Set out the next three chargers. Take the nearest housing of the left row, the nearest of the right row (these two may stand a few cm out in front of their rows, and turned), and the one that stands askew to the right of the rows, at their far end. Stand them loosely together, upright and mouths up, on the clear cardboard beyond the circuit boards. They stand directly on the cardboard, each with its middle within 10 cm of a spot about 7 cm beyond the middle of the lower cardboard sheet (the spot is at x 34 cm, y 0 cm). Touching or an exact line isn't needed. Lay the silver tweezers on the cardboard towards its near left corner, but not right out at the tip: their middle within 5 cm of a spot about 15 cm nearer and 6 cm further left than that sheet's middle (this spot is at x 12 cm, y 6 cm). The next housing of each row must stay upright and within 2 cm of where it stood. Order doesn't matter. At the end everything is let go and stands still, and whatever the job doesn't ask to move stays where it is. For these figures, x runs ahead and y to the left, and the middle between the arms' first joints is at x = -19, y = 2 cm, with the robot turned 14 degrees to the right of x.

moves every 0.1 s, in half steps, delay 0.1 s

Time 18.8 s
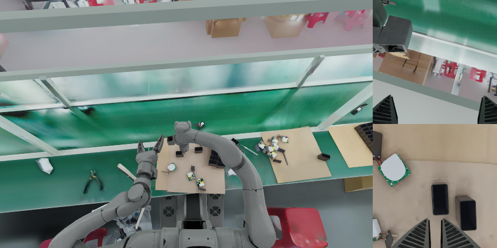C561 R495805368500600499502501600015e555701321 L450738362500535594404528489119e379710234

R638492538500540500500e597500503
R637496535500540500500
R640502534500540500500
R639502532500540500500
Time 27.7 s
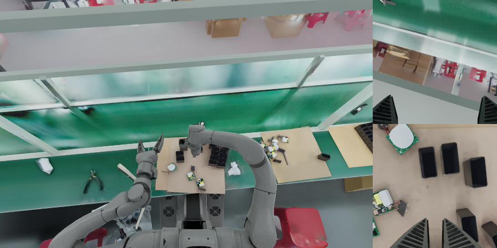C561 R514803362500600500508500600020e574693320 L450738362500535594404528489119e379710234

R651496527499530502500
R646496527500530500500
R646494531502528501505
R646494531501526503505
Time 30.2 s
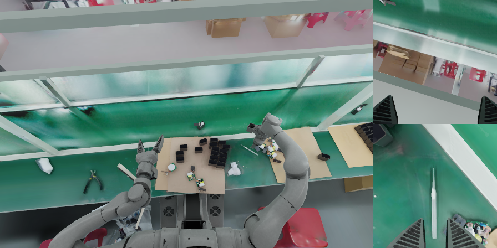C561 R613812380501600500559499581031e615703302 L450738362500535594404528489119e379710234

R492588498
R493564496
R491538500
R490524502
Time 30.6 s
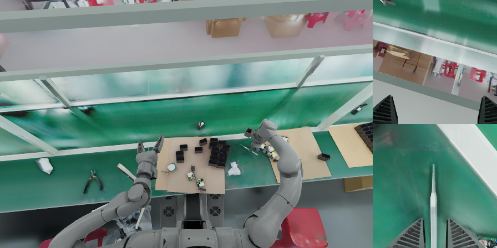C561 R614827380501600499558500581031e614712304 L450738362500535594404528489119e379710234

R488510505
R489502503
R489500503
R488500505
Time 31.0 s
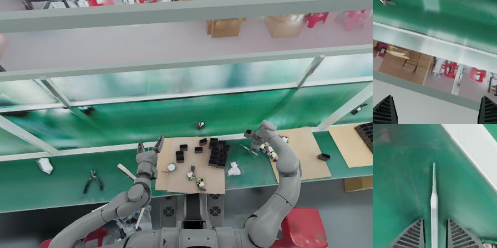C561 R614829380501600499559500581030e613713304 L450738362500535594404528489119e379710234

R488500505
R489500503
R489500503
R489500503
R488500505502500501492
R488498505502500501492
R491498504501500503472
R493496505503500504478
R495496506502500501494
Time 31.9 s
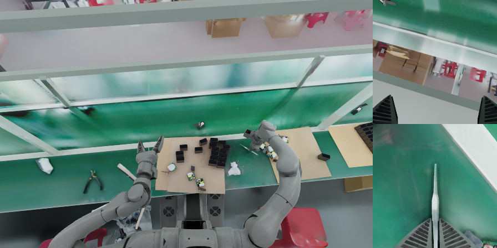C561 R613829380501600499558500581007e613713304 L450738362500535594404528489119e379710234

R493496505502500501494
R495496506502500501494
R495464504
R497432505
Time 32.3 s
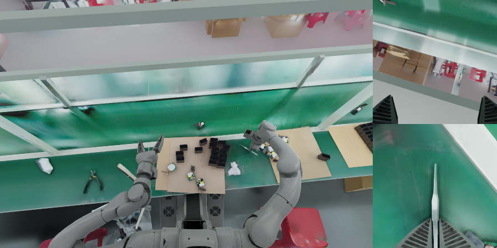C561 R612828380500600499558501582007e614712303 L450738362500535594404528489119e379710234

R483400493
R465382484
R448414479
R442456477
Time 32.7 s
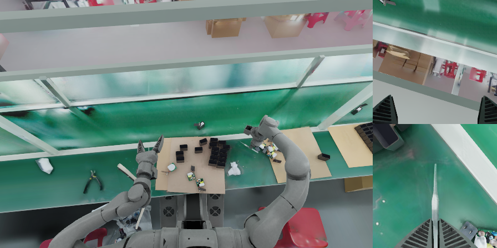C561 R607811377500600500558500582007e616702301 L450738362500535594404528489119e379710234

R459486483
R485492494e503506499
R496496500e503510499
R501504494
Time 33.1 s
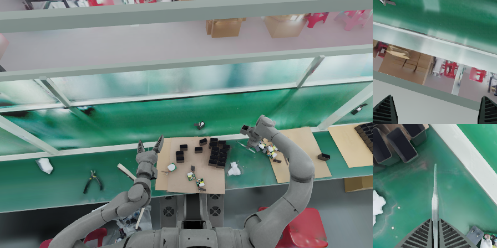C561 R601807375500600501558500582007e617699300 L450738362500535594404528489119e379710234

R500504496
hold
hold
R477500488500498500494
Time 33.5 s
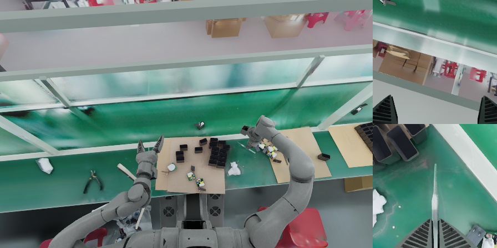C561 R601807375500600500558500581007e617700299 L450738362500535594404528489119e379710234

R453500478500494500494
R414498457499488502494
R387496444500482500494
R370498433500480500494
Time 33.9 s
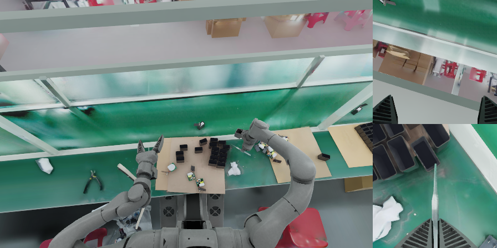C561 R589807369500600500553500585007e617699300 L450738362500535594404528489119e379710234

R370500430500480500494
R370504425497480501494
R369506423496478500494
R369506423496478498494
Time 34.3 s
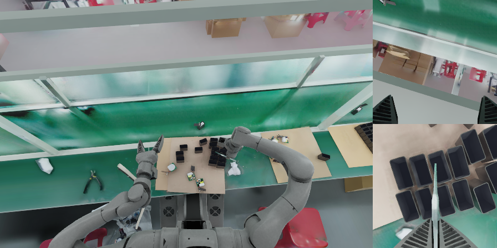C561 R562806357499600501541499591007e613699304 L450738362500535594404528489119e379710234

R370508421498478499494
R373510423498478499494
R371508424496478498494e411490550
R369506427499478497494e396476548
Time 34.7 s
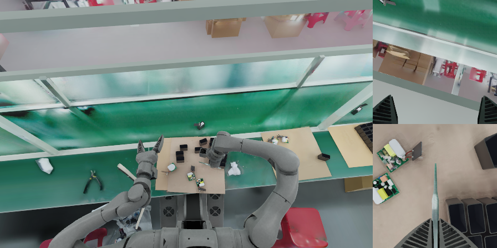C561 R536807341499600500527500596007e600701313 L450738362500535594404528489119e379710234

R363500438503478499494
R361500437502478501494
R361500434500478500494
R361504434500478500494
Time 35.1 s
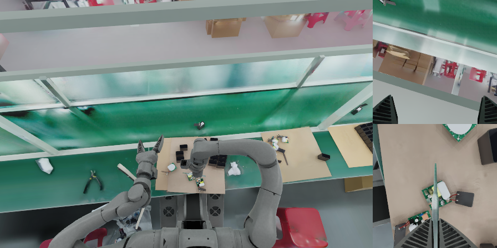C561 R509807328500600500513500599007e578698320 L450738362500535594404528489119e379710234

R363510433502478501494
R400550450502484501494e398510497
R437588465499490502494e430536495
R472588485
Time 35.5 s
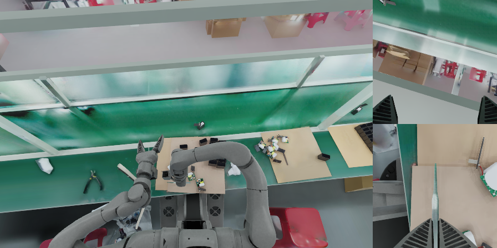C561 R487814317500600501500499600007e556698321 L450738362500535594404528489119e379710234

R487570491
R496546495
R496528495e489502499
R496514500e490492497
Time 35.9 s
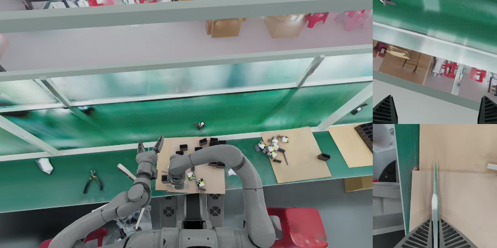C561 R485826315500600500499500600007e552705321 L450738362500535594404528489119e379710234

R494502503
R497500505
R498500504
R498502504
R498502504
hold
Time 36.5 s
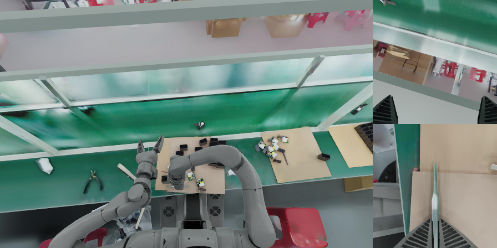C561 R485827315500600500499500600007e552704321 L450738362500535594404528489119e379710234

R499500502500500500520
R501498503500500500520
R501470503500500500523
R500442500500500500509
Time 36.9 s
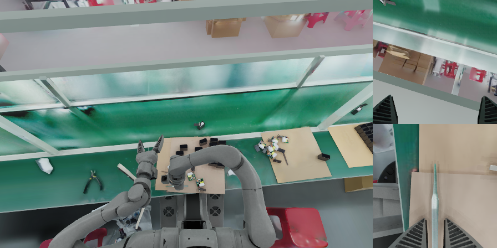C561 R485826316500600500499500600026e552703321 L450738362500535594404528489119e379710234

R500402496498500499516e505424491
R504378497499500497513e507406486
R503390504503500499513
R505414503502500501507
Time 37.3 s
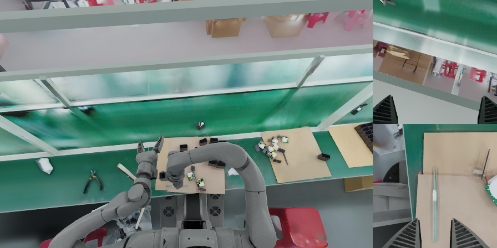C561 R484808316500600500499500600044e552691319 L450738362500535594404528489119e379710234

R506452497
R505482496e499476493
R503496490e494486495
R499498493
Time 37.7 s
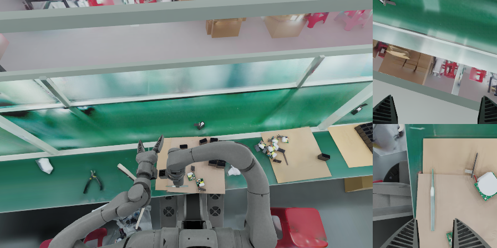C561 R485800317499600501499499600049e554684318 L450738362500535594404528489119e379710234

R499500493
R499500493
R501500494
R501500494
hold
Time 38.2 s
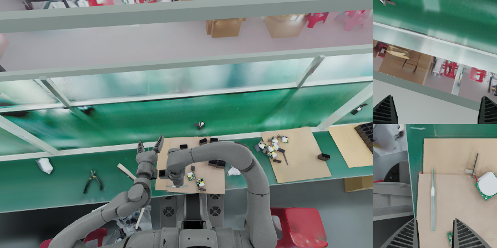C561 R485800316500600500499500600049e554683318 L450738362500535594404528489119e379710234

hold
hold
hold
hold
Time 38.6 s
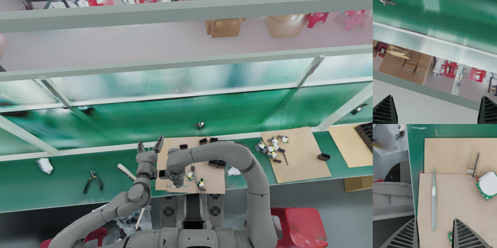C561 R485800316500600500499500600049e554683318 L450738362500535594404528489119e379710234

hold
hold
hold
hold
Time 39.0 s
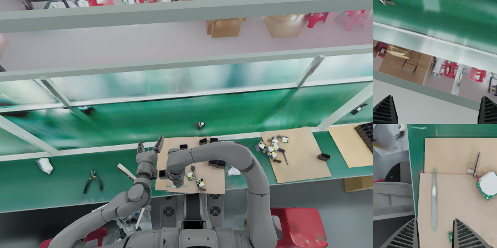C561 R485800316500600500499500600049e554683318 L450738362500535594404528489119e379710234

hold
hold
hold
hold
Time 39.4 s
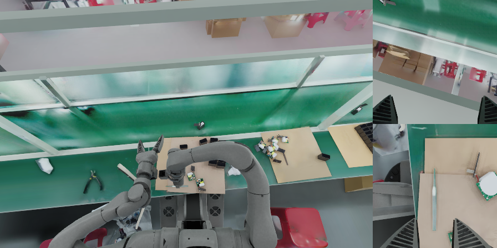C561 R485800316500600500499500600049e554683318 L450738362500535594404528489119e379710234

done
